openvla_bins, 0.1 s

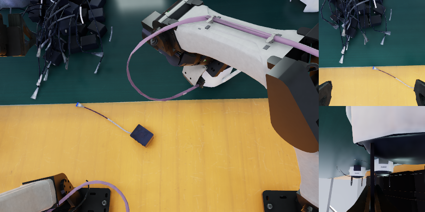R 164 -133 625, 69 -15 71, -56 -73 39, 3. L -288 -124 488, 11 -15 98, 99 -1 -12, 90. Camera 690, -11 -37 -92

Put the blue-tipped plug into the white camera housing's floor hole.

127 133 124 121 119 135 0 128 128 128 128 128 128 255
